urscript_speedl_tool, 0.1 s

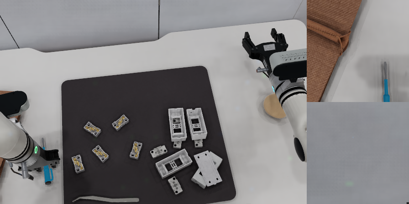R 267 681 534, -12 23 97, 99 -4 13, 62. L -252 776 232, -2 99 10, 96 0 28, 29. Camera 789, 0 89 46, 100 0 0

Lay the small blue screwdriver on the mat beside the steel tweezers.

speedl(in_tool([0.000, 0.000, 0.000, 0.00, 0.00, 0.00]), a=5) # right
rq_move(0) # right
speedl(in_tool([-0.002, -0.004, -0.009, 0.00, 0.00, 0.00]), a=5) # left
rq_move(131) # left
